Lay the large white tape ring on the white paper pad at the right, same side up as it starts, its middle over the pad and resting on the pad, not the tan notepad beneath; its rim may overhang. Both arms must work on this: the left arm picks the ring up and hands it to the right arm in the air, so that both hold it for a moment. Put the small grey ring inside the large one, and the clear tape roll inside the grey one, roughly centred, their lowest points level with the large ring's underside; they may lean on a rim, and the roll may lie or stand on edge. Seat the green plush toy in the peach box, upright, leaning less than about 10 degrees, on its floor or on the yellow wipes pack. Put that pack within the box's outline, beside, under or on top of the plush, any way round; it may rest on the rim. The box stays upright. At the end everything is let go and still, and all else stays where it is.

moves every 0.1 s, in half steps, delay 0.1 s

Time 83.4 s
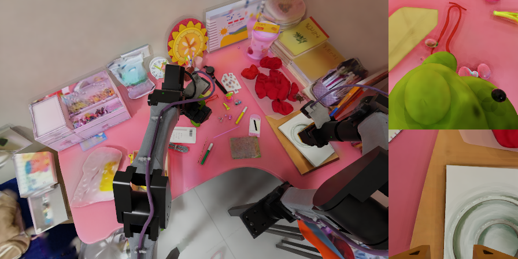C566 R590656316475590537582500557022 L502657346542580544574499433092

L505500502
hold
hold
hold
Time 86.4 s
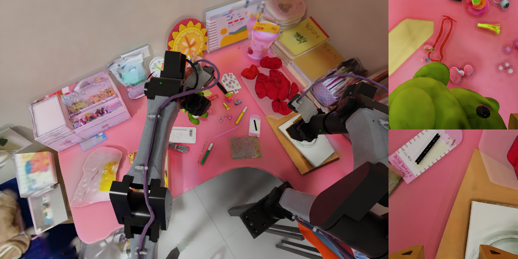C566 R575649320471589535574498567029 L502646340540583539575495434064

R456478511492504499505 L473434486514492498500
R450476513491502496505 L467432490519490497500
R435468519494498495500 L462438483518490499500
R453474516495502496500 L467440496518492499500
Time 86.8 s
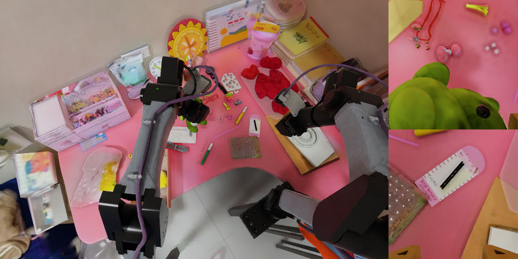C566 R565645322469590531570500571034 L499644333539584538576494435064

R456476515495504496505 L468438499521492498500
R451474516494504495505 L467440492519490497500
R437468522496498494500 L461444478516490498500
R454478519495502496500 L467440492518492499500
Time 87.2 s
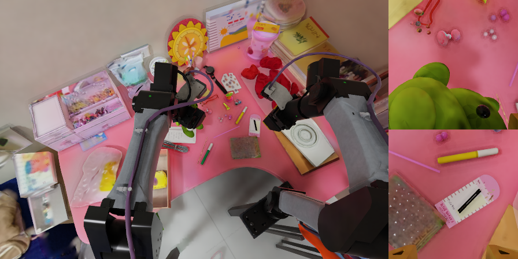C566 R554639324468590529566499575038 L495642328538584539578494438064

R458484521494504495505 L466438493520490500500
R453486523492502494505 L464442488518490499500
R437482529492498494500 L460446476516490498500
R454488525494502495500 L464446486516490498500
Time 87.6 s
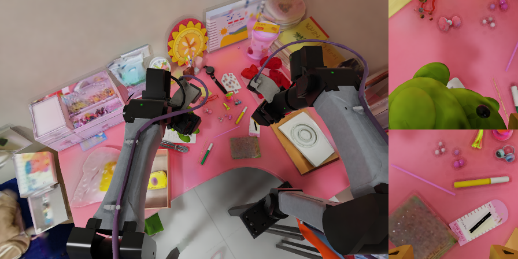C566 R544634327467591526562500579043 L491640323537583541580494440064

R455492526494504493514 L464444486518490499500
R449494526492502492514 L463444484518490499500
R432490531492498492507 L458448470515490500500
R450496528496500494500 L463450484515490500500
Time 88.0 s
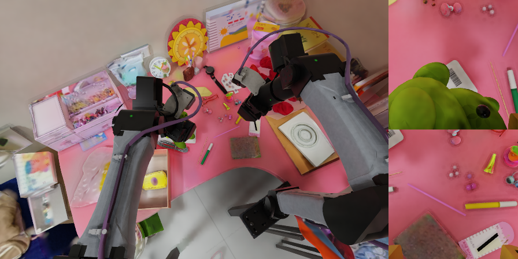C566 R533630329467592523558501582056 L487637316535583543582495443064

R452504529496502494500 L463448484517490501500
R445510530495502491500 L462450481515490500500
R426508537497498492500 L457454468513490499500
R442512531497500492500 L462454481515490500500
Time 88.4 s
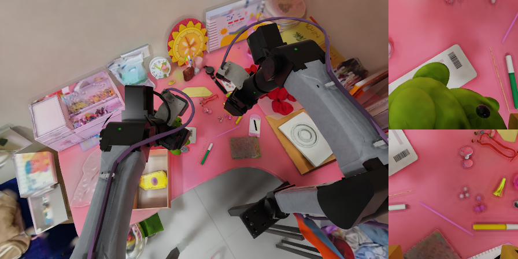C566 R523629332467592520553501585056 L483634310533582546584496446064

R447514531497502492500 L464454477513492501500
R441514535499500493500 L464456473513492501500
R423514540500496491500 L458458462511490500500
R440518530499498493500 L464460468511492500500
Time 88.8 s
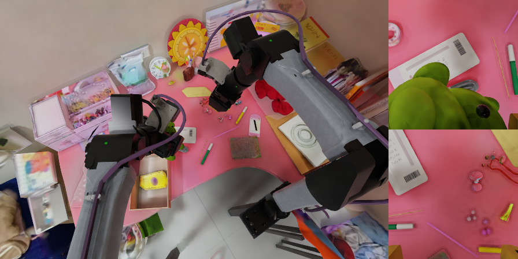C566 R512628335467593517549501587056 L478632305531582548587496450064

R442520531497500492500 L465462465511492500500
R441518533498500490500 L462472457508492501500
R422516542500498491500 L456480446506492501500
R439522530499498493500 L465476460506494501500
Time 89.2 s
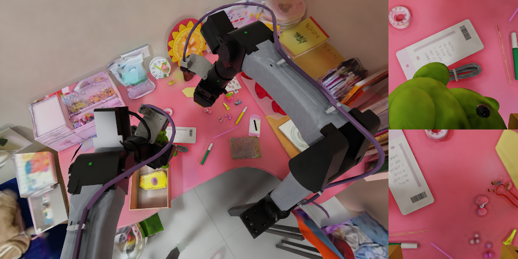C566 R501628338467593515544501590056 L472630297528581551590497456064

R442528527497498492500 L466478459508496501500
R439528530498498490500 L467488452506496501500
R424528538500496491500 L461496441506496501500
R423556531498492490500 L462492443507496499500
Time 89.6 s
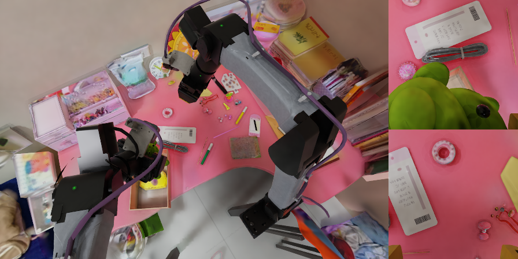C566 R490628342466593514539500592056 L466631289524582553592498461064

R437578524497490488500 L470488449509498500500
R454582523497494488500 L479488460507500499500
R463590525499492488500 L491486476507504499500
R469590526503492493500 L500484491507506499500
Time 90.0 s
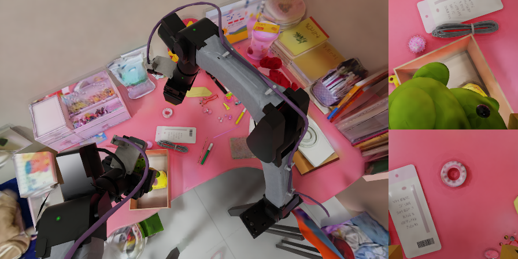C566 R482637342470595507534504594056 L460632282521581554594499465064

R470588528506490496500 L505484498506508496500
R473590525506492496500 L504482500506506496500
R478578525505494494500 L504482500506506496500
R479574523505494494500 L503482499505506498500
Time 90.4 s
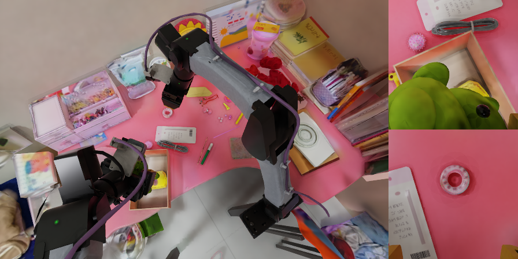C566 R479644343470595507531503595056 L461632282522581554593499464064

R479570521504494495500 L502482501505504498500
R483568519504494495500 L502484501504504500500
R486568518502496495500 L501484503
R486568516502496495500 L500486504
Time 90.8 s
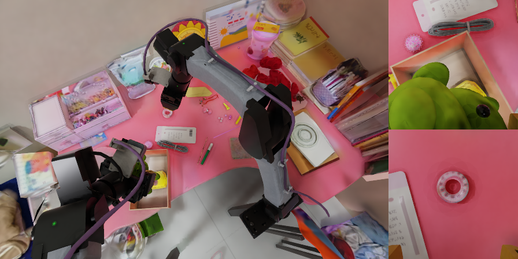C566 R478647344470595507528502596056 L461632281524581554593498462064

R485566515502496495500 L499486506
R486566511502496495500 L498490505
R486566511502496495500 L498494504
R488562512501496494500
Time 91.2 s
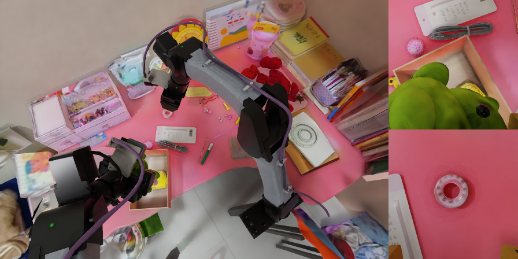C566 R477650345470595507527502596056 L461630282524580555592499462064

R490556513501498494500
R491550511502498495500
R491542511
R491540511
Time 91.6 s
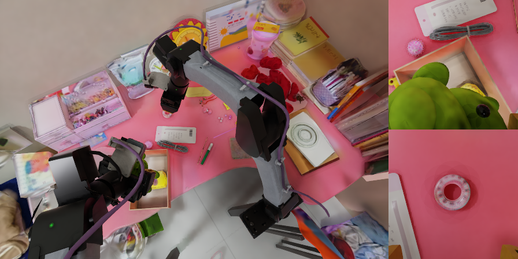C566 R477652345470595506526502597056 L461630282524580555592499462064

R492540512
R494538508
R499532506
R501516503
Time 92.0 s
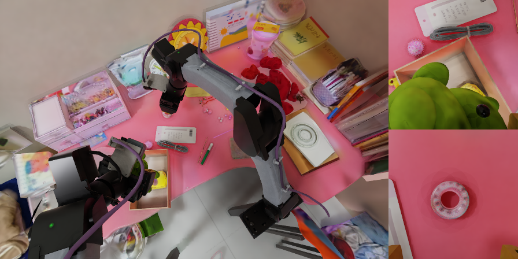C566 R476657346472596506525501597056 L461630282524580555592499462064

hold
R499496502
hold
hold
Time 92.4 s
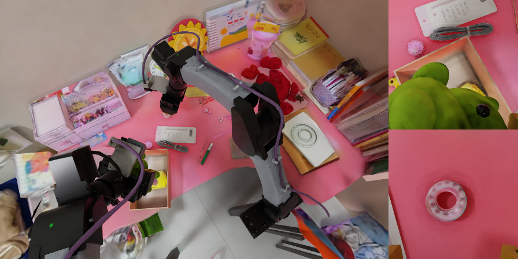C566 R476658346472596507525500597056 L461630282524580555592499462064

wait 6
R496510498 L501508503
R492522499 L504514502
R483540499 L505524504
R478554501498502499500 L505534504
R477562503 L505548504
R480564504 L505554504
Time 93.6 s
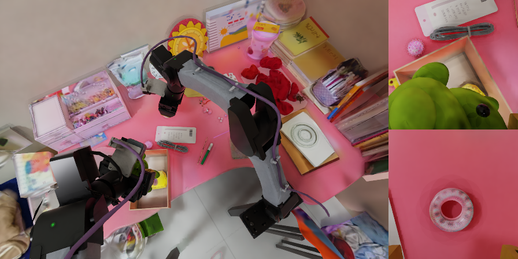C566 R473663345472596506523501597056 L461632282524580555593498462063

R487552505 L504556506
R490542509500506500500 L503556508
R492536508502506501500 L503562508
R493534506 L501562507
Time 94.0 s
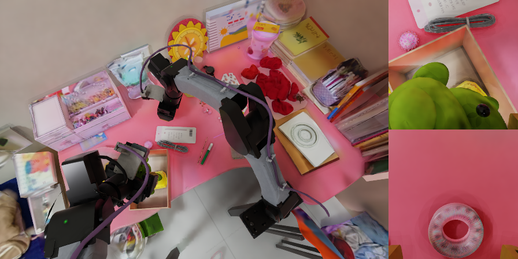C566 R471669345472596506524501597056 L462640281524580554593498462063

R496532505 L500554509
R495526506 L500548511
R496524505 L500546511
R498524504 L501546507
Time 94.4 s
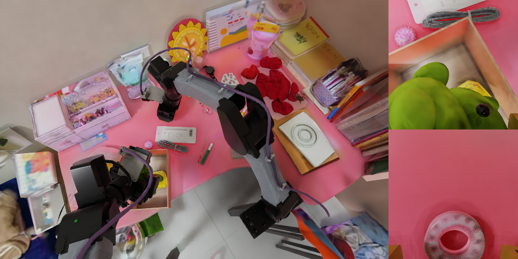C566 R471671346472596507524500597056 L462644282524579556593499462063

R499524502496506498500 L502548505
R499524502496506498500 L501544503
R499520502 L501544503
R499514502 L502546501
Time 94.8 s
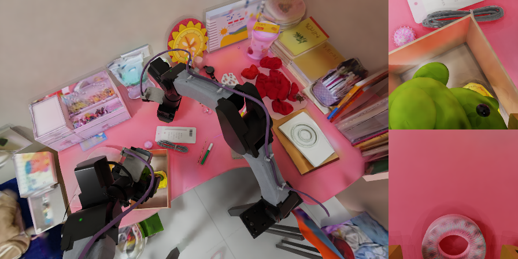C566 R471673346472596506524500597056 L462647282524579557593499462063

R498512504 L502548501
R498512504 L501542498
R498510504 L501536498
R499506502 L501532498
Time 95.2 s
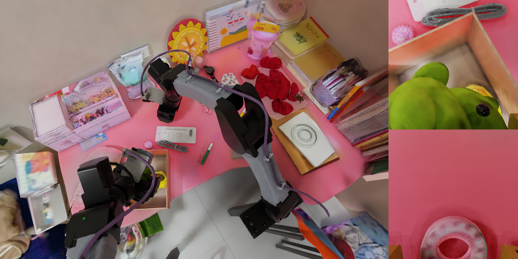C566 R471674346473596506525501597056 L462649283524579557593499462063

L501532498
R499498502 L501532498
L502526496
L499516497
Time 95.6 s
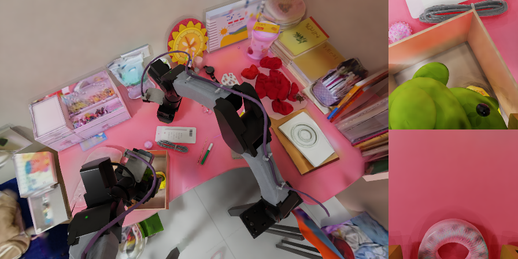C566 R471675346473596506526501596056 L462652282524579556592498462063

L497506501
hold
hold
hold
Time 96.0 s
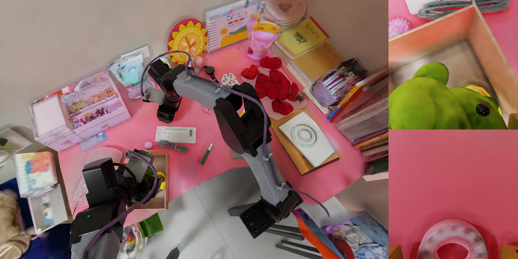C566 R471675346473596506526501596056 L462653282524580556593499462063

hold
hold
R500498500500498500494 L501502498502500501530
R500498500500498500494 L501500498502500501530
R500498500500498500489 L501500498501500498518
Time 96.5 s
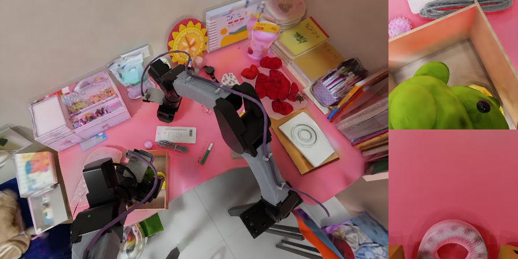C566 R471675346473596506526501596051 L461654282522580556593500463092

R500498500500500500489 L503494499
R500498500500500500489 L504494500
R500498500500500500489 L504494500
R500498500500500500489 L504494502
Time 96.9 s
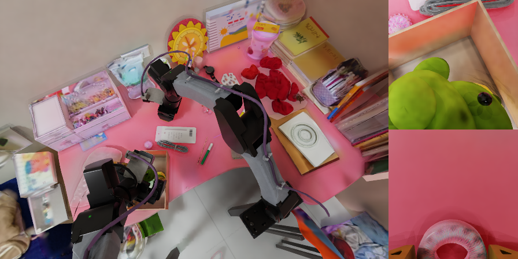C566 R471675346473596506526501596039 L461654282522580556593500463092

R500498500500500500489 L504494502
R500498500500500500494 L502494501
R500498500500500500494 L503494499
R500484500500500500494 L500488496
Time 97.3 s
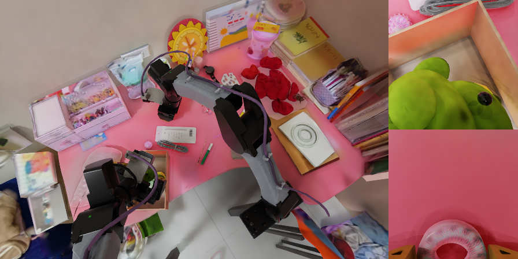C566 R471675346473596506526501596039 L461654282523580556593500463092

R500470500500500500504 L498480490
R500440500 L495472482
R500412500 L494466475
R503418499 L493470477
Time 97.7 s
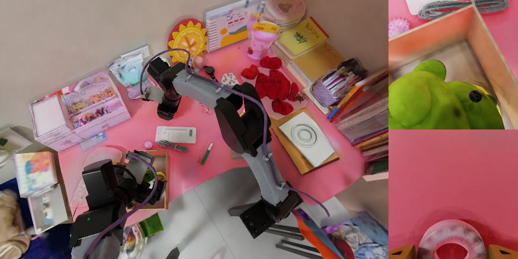C566 R470670347473596506526501596039 L462651281523579557593499463092

R521416492500502500500 L491468476
R540412485497506497500 L491464476
R539414487 L491466481
R551410488504508502500 L492458479
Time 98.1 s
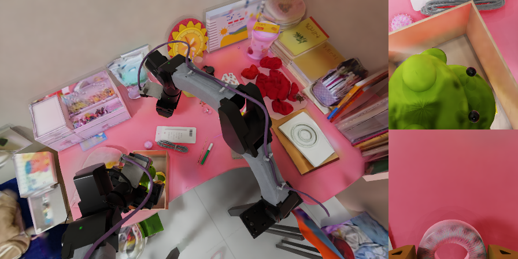C566 R472664344475597504526503596039 L460647278523579557593499464092

R572418491504512500500 L493454477
R581434490503514499500 L491456476
R591454488502516496500 L492450474
R593470482500518496500 L493450471
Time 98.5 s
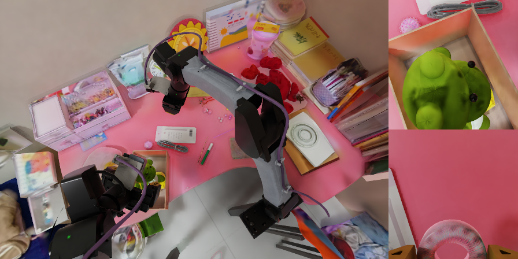C566 R481656343475597506531502595039 L459642277523578558593499464092

R590476481500516496500 L495452472
R588472489503518499500 L497454472
R587468493506518501500 L499460473496504500500
R582470493508516501500 L499464473496504500500
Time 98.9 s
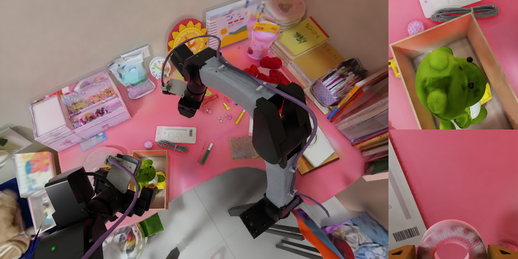C566 R496657339481598504539504592039 L458635274523578558593499464092

R582472493508516501500 L499474478
R584474494506516501500 L501484483
R587476493507516499500 L501490487
R589478492505516498500 L500490489
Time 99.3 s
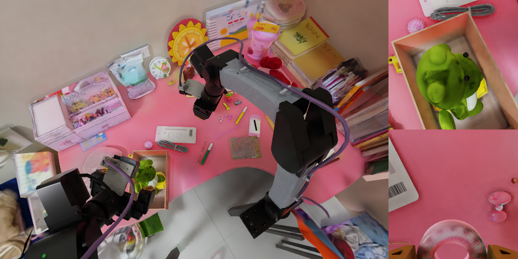C566 R510656337483598505548504588039 L458633273523579557593499464092

R591478488505514498500 L500488491
R592478486505512498500 L500488491
R568480489505508498500 L499490493
R567482486505508498500 L500494496
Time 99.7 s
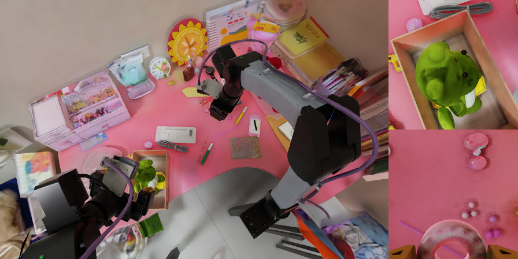C566 R523655336485599506556503583039 L458632272523579556593499463092

R574484482503508497500 L502496496
R589486476502510496500
R570484485503508497500
R569484483503506497500
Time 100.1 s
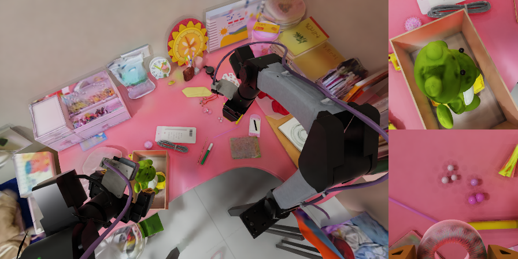C566 R535654335487599508562502579039 L458632271524579556593499462092

R574486476500508496500
R588488469498510495500
R571486473500508496500
R571488468497506497500
